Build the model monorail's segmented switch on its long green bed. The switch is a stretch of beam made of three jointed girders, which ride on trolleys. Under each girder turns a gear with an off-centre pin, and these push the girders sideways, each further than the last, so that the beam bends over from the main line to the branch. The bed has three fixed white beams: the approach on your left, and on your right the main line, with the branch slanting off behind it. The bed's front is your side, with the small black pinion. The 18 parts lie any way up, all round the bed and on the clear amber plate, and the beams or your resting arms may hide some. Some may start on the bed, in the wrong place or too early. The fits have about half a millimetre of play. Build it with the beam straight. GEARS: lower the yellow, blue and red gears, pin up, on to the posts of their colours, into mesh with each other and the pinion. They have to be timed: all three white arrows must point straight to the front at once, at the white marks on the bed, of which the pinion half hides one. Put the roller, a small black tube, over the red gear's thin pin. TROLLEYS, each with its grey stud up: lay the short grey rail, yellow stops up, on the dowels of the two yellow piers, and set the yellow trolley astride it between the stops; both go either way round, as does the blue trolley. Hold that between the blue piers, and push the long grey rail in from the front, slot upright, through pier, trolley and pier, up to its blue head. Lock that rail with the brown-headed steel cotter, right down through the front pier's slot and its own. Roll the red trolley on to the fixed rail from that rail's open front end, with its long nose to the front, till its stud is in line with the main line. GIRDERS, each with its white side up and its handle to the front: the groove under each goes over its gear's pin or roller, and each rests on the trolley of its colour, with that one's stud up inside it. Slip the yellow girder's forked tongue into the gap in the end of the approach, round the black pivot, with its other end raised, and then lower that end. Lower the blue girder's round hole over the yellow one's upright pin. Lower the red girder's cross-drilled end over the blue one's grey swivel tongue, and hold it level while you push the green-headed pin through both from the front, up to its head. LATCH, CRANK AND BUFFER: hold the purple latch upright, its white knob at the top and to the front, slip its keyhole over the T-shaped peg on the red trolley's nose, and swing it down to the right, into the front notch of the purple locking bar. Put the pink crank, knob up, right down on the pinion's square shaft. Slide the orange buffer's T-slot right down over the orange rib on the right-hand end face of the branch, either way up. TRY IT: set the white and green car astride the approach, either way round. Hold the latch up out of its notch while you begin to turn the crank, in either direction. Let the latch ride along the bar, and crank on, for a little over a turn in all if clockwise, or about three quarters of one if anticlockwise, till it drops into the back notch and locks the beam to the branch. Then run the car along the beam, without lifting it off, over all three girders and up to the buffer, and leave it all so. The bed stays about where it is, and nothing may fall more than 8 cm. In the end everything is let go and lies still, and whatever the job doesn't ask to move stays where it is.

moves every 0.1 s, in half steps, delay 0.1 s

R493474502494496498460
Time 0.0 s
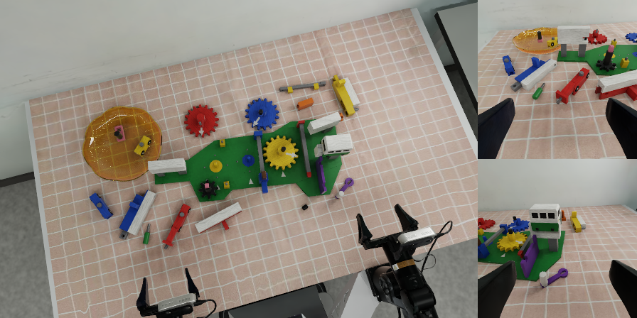C575 R590756283477526594597504522102 L451763242478539590598506521102

R486450505488494499460
R474416520480490497463
R466398532475488493482
R452392555471486492494
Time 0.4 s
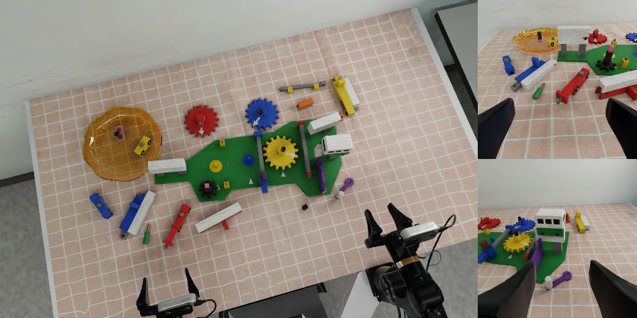C575 R587747285474533591596505526054 L451763242478539590598506521102

R439396571469486492500
R426414588468486489500
R418430598468486489500
R411454606468488487500
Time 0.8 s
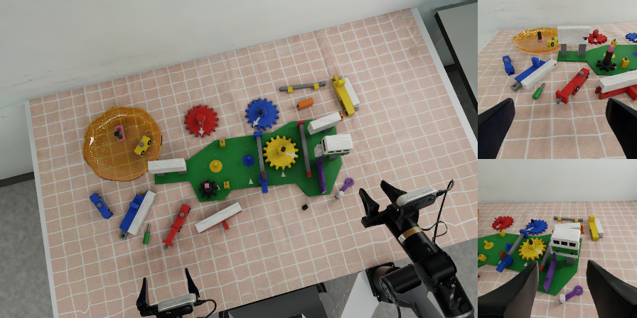C575 R577729296468549581594506534051 L451763242478539590598506521102

R404470609471486486500
R398494607471486486500
R393508604473486486500
R389532596473488484500
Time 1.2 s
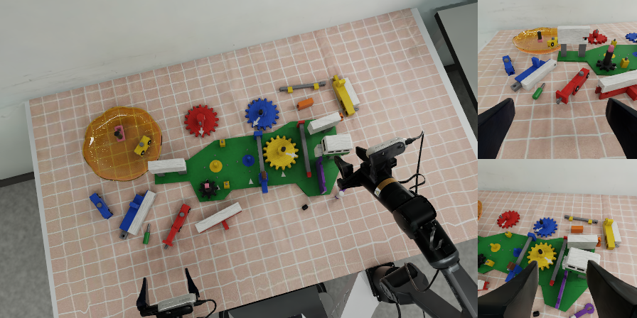C575 R561724315467565568592505539051 L451763242478539590598506521102

R389544590475488485500
R391564580475490485500
R397580574475490485500
R411606555474492483500
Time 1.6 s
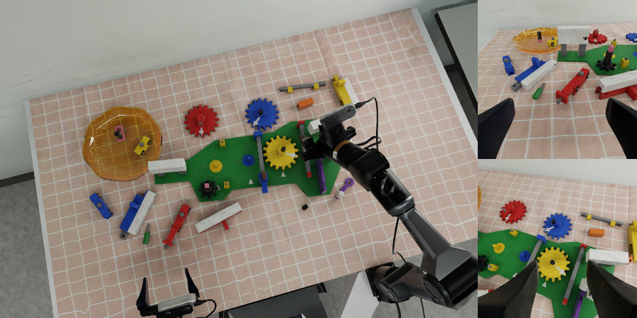C575 R539734331469579553588504547051 L451763242478539590598506521102

R423622541472492480500
R449632519470494480500
R472634503470496480500
R491624489474498481500
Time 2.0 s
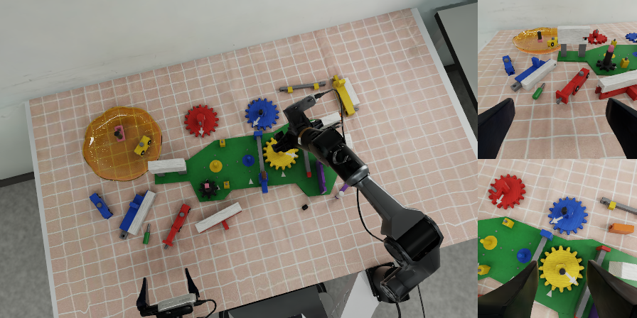C575 R530753335476588540587501549051 L451763242478539590598506521102

R500610484476500483500
R510590480479500484500
R515582475481500487500
R517566476485500488500
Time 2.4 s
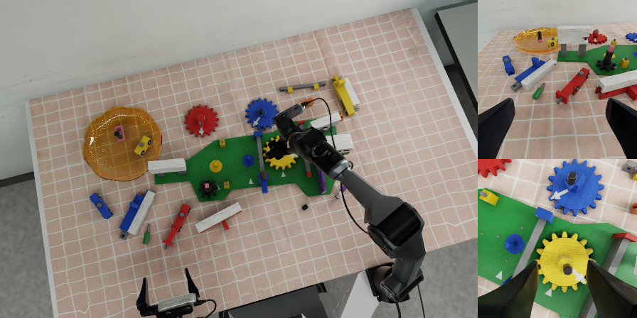C575 R529770333484594529586499551051 L451763242478539590598506521102

R514554479486500490500
R508534488491500494500
R506520493495500497500
R504512493
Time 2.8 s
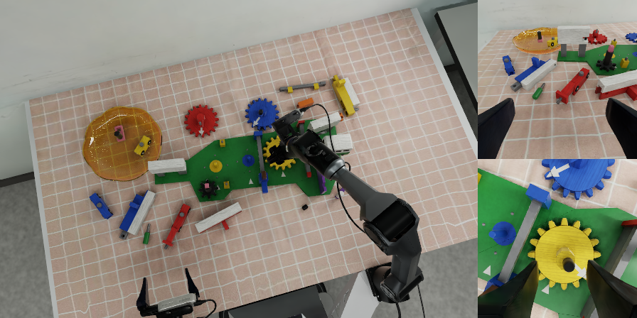C575 R531777330488596524586498551051 L451763242478539590598506521102

R503510495
R503508495
R503508495
R503508495
R503506497
R502504499
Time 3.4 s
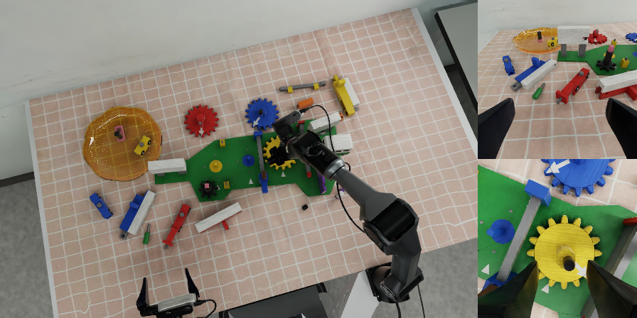C575 R531778330489597523586498551051 L451763242478539590598506521102

hold
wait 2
R503514505501502502500
R505528512503504503500
R500536516505504503500
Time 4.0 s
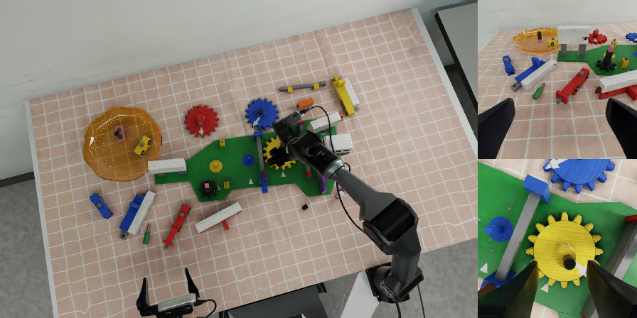C575 R532779329489597522586498551051 L451763242478539590598506521102

R496536522505504503500
R494528521505502503500
R497522520505502503500
R499514518505502503500
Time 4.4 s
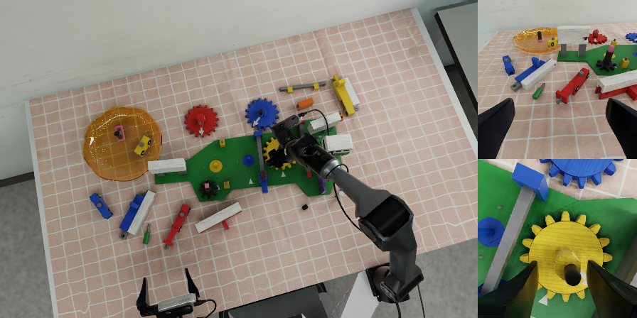C575 R531786330489597522587499550051 L451763242478539590598506521102

R500508516
R500502515
R500498515
R501496513
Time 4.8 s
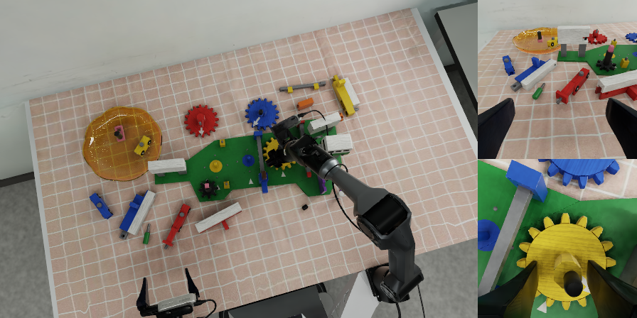C575 R531788331488597522587499549051 L451763242478539590598506521102

R501496513
R501496511
R500498508
R501498504502500501460
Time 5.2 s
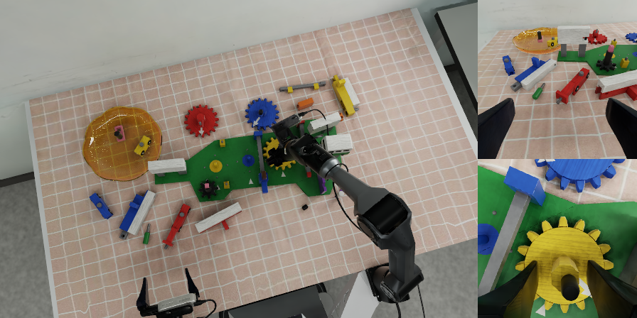C575 R531788332487596524587500548051 L451763242478539590598506521102

R499498502500498500460
R499500502501498498464
R498500499500498500478
R498500499500500500478
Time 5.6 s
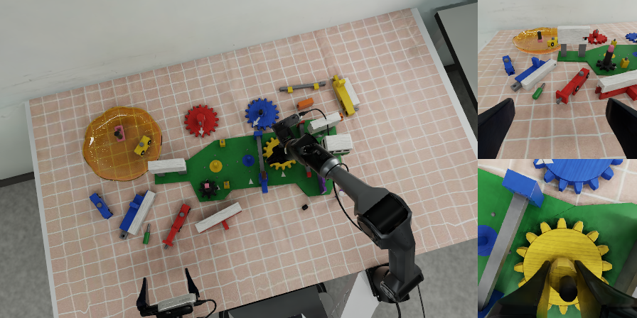C575 R531788332487596524588499548024 L451763242478539590598506521102

R498500499500500500478
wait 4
R500496500
R500494500
R500490500
R500484500
R500478500
R500474500
R500472500
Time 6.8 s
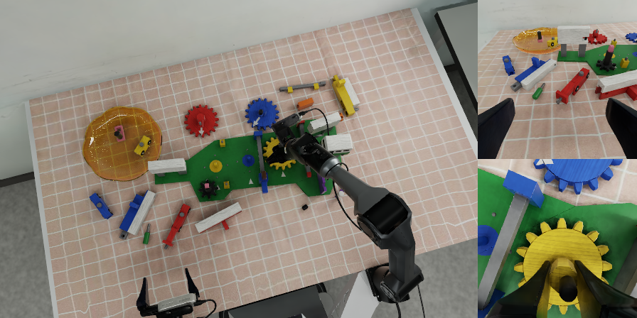C575 R531787332488596523588499548024 L451763242478539590598506521102

R500468500
R500466500
R501462498
R501460498
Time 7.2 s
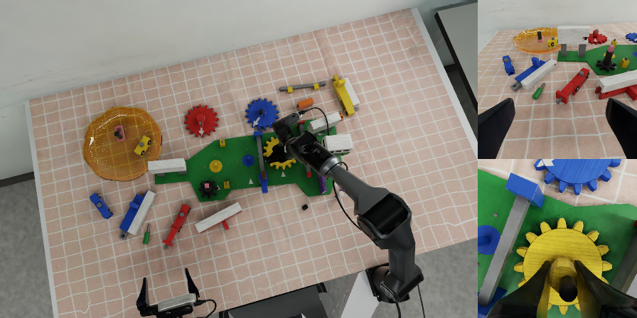C575 R531786332488597523588499548024 L451763242478539590598506521102

R501458498
R500466500
R500472500
R500476500
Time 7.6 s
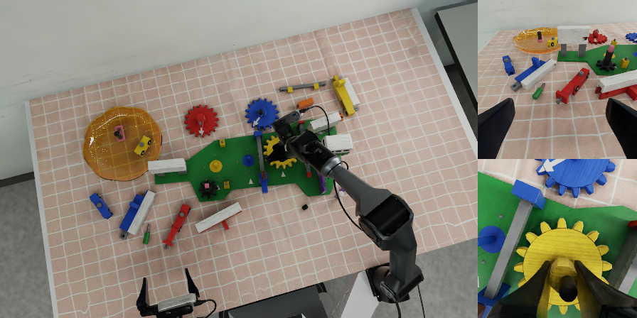C575 R531783332489597523588499548024 L451763242478539590598506521102

R500478500
R500478500
R500482500
R500488500
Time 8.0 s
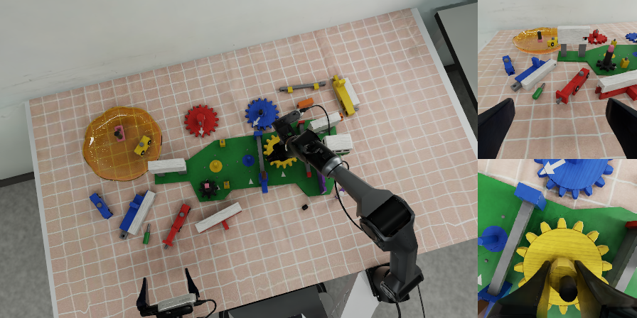C575 R531781332488596524587499548024 L451763242478539590598506521102

R500496500
hold
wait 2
R494476498501502502490
R486450496503502505490
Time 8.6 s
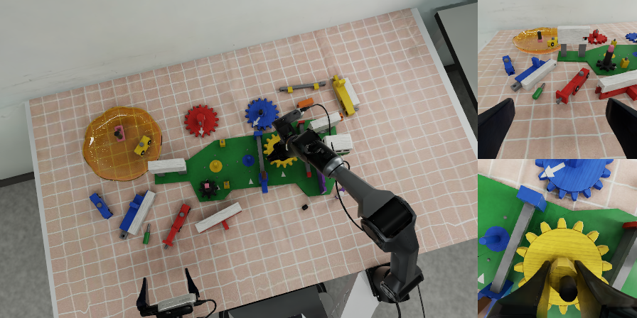C575 R531780332488596524587499549024 L451763242478539590598506521102

R468416487509510513490
R450394478513516520490
R434386453512524526490
R428386431511530530490
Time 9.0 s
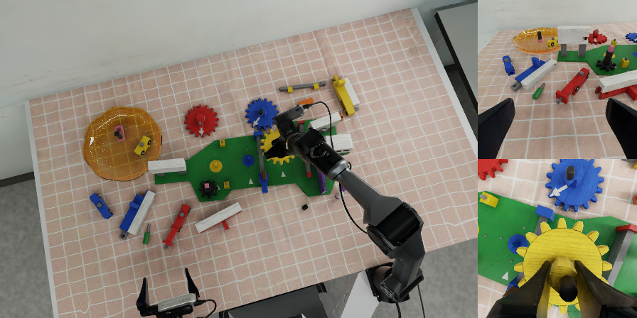C575 R527766331482594529590504543024 L451763242478539590598506521102

R434426399500540525490
R441466374488546522490
R460520359478548511490
R476556353474550503490
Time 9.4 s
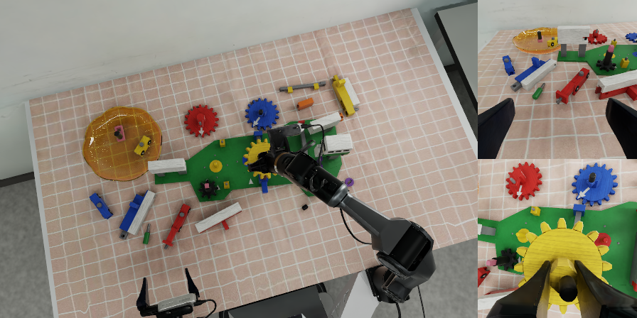C575 R514753315475591534596518523024 L451763242478539590598506521102

R497576358475548493490
R510586364478548488490
R527590379484544483490
R538594392489542480490
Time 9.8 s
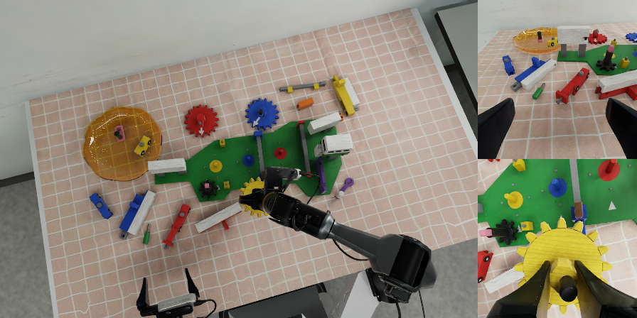C575 R512763291486595527599516494024 L451763242478539590598506521102

R545588411496534478490
R547584426499528479490
R546580444499522479490
R545578456501516480490
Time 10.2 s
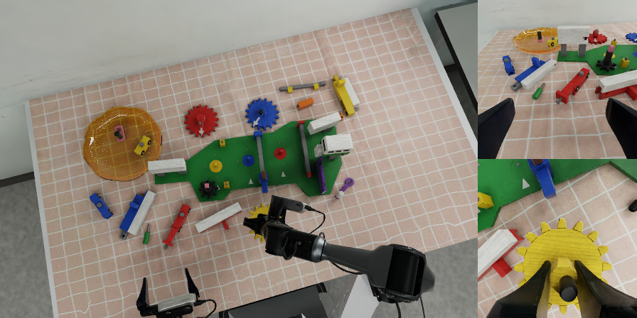C575 R518775276499597525597507475024 L451763242478539590598506521102

R530570475502508484490
R516562488503504490490
R507544496502500494490
R505528497
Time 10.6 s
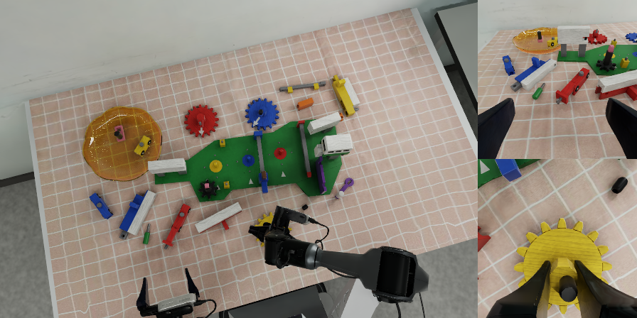C575 R522784272507597525595501469024 L451763242478539590598506521102

R507520498
R509518498502498494490
R509518498502498494490
R509518498502498494490
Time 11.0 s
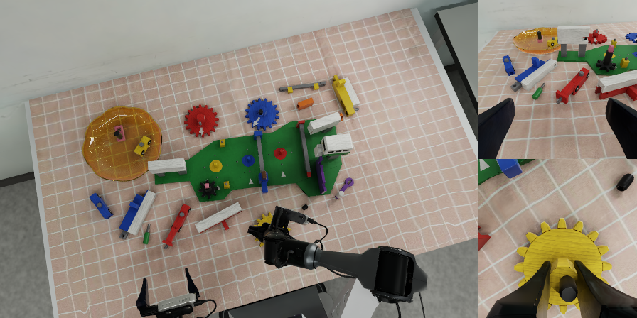C575 R522785272506597525595502469024 L451763242478539590598506521102

R507514498
R502508499
hold
hold
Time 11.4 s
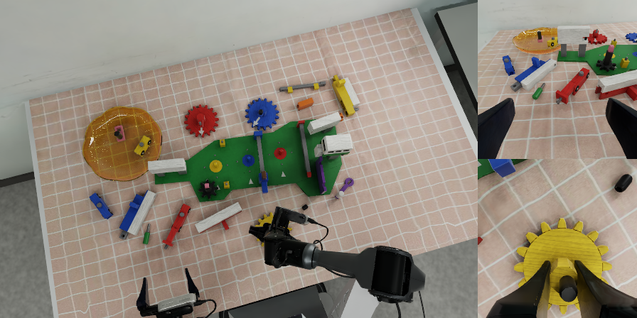C575 R523787272508596525595500469024 L451763242478539590598506521102

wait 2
R500504500
R500510500
R502512501
R502514501
R501514502
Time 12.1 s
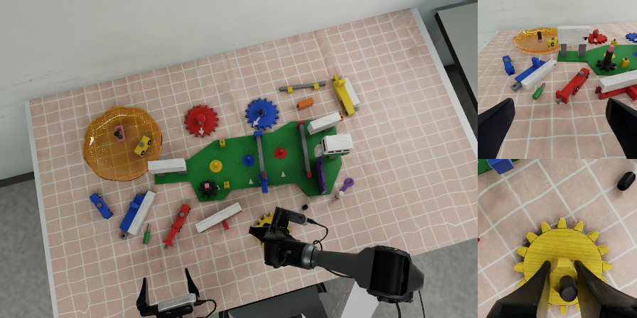C575 R523788272508596525595500469024 L451763242478539590598506521102

R499514502
R500508500
hold
hold
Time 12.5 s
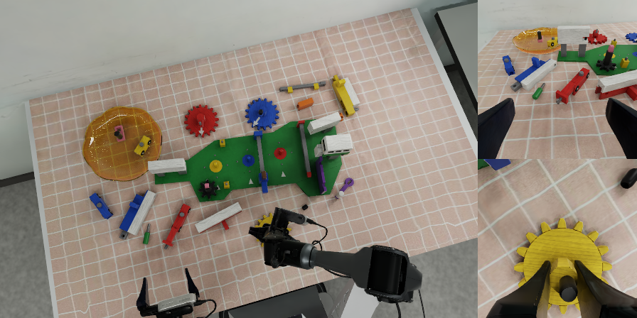C575 R523790272508596526595500470024 L451763242478539590598506521102

hold
R500502500500500500526
R500502500500500500526
R500502500500500500520 L514488504492504490460
L525478507485508479460
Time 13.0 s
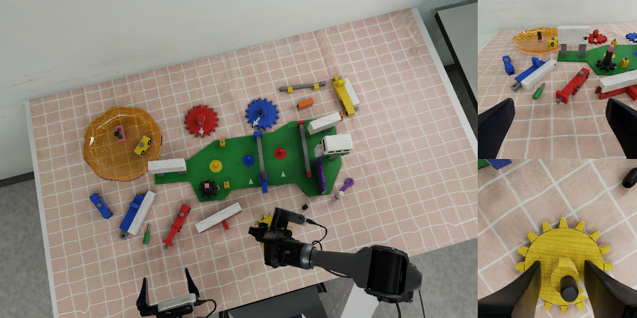C575 R522790272508596526595500470046 L451763242478539589598506521094

R500474494 L546460521473510464463
R497446487 L560450533463512453482
R517418513495498503500 L572452548455510451494
R516430517495498505500 L561470543464504465500
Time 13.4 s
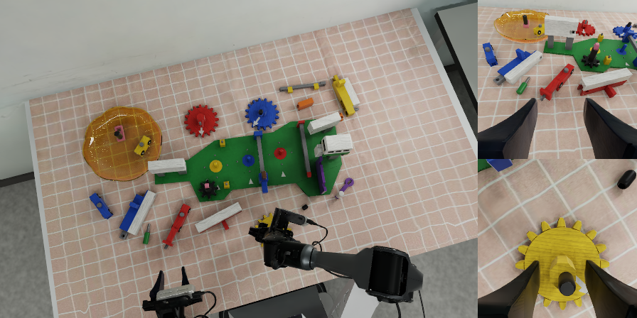C575 R523787271508596526595500470048 L457756246492556583598490516050

R531424539490494508500 L571474552457500466500
R555420565490490514540 L587484567449494474500
R578408585488486520540 L612490584443490474500
R598408589496482522527 L627512582446486483500
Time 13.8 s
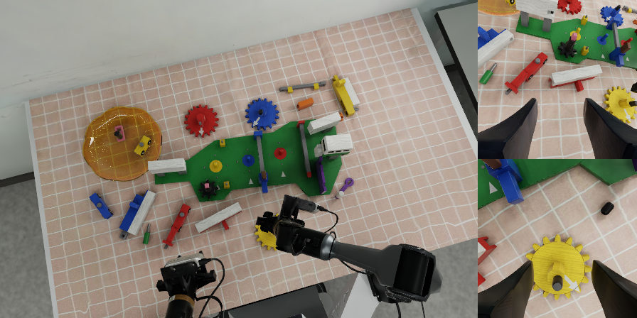C575 R529775279502598521596504473072 L471752255506576565595476519050

R604410584501478525509 L632530573448484492500
R609410573512474526500 L634550557456484501500
R608408569519474528500 L635562545461484508500
R613406557533474523500 L629568529468484512500
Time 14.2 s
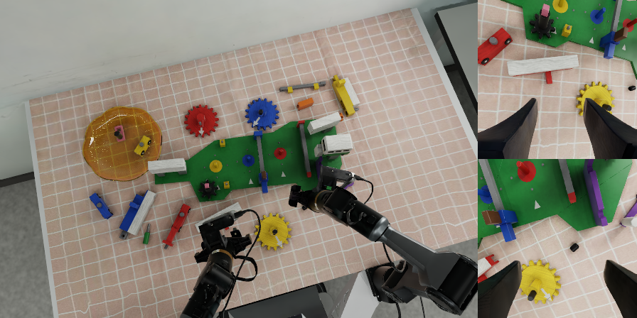C575 R548761293488597521597515483090 L493757268506591540592479532050

R617404548542476520500 L624572517474484514500
R617408534551478512500 L607572504479484515500
R615410525555480504500 L594570496485486517500
R602418515555482496500 L575560491490488516500
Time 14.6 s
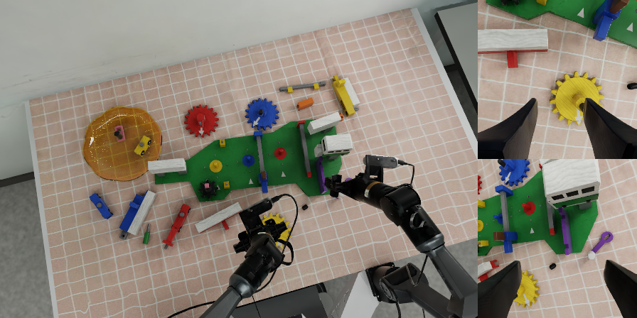C575 R569747301476589538596526499090 L514769271497596527590491542050

R591424508554486492500 L563554488492490514500
R574434501549490488500 L547542488495492511500
R563442498543494485500 L534534489497494510500
R546452498535496487500 L519518493498496508500
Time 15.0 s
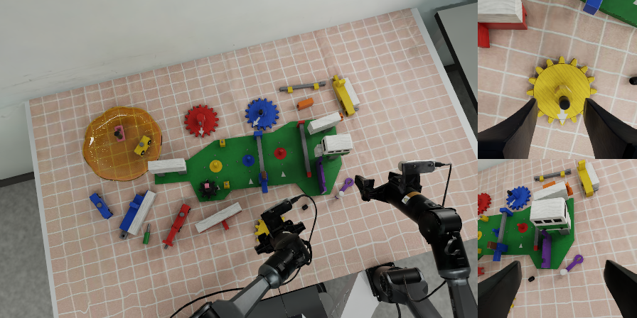C575 R584738301476578558597520512090 L525778270490597523589498546050

R536460497530498489500 L507508496
R519470499521498493500 L501502496
R508478500513498497500
R501482502508500500500 L501500496
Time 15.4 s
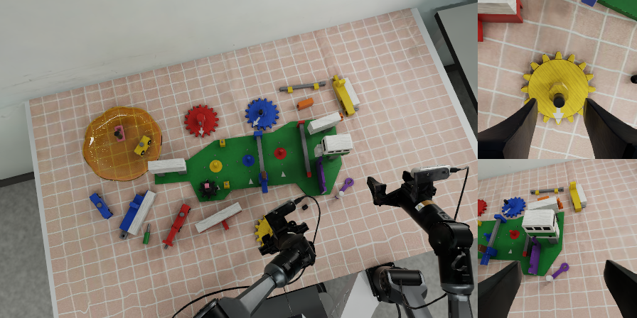C575 R590734301480572567598512516090 L526780270489597522588499547050

R499484502508500502500
R499484502508500502500
R499484502508500502500
R499486502506502502500
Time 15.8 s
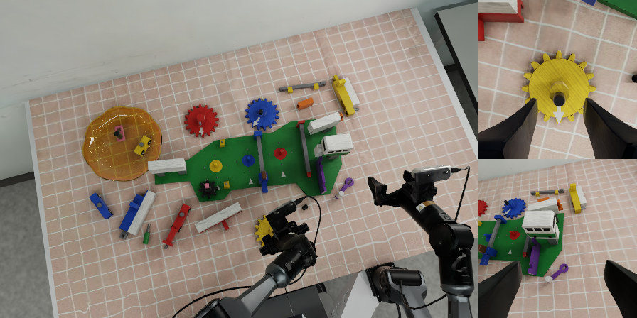C575 R590733301480570568598512517090 L527780270487597522588501548050

R499492502
R499494502
hold
hold
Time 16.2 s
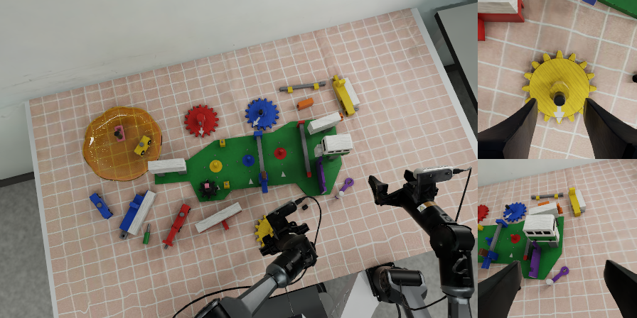C575 R590732301480569569598513516090 L527780270487597522588501548050

hold
L494514507
L488526513502502501500
L488536515
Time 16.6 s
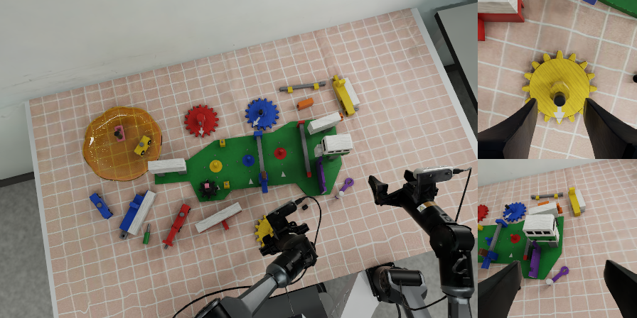C575 R590732301480569569598513515090 L526781270486597522588502547050

L488544515
L490538514
L491532510
L494522509
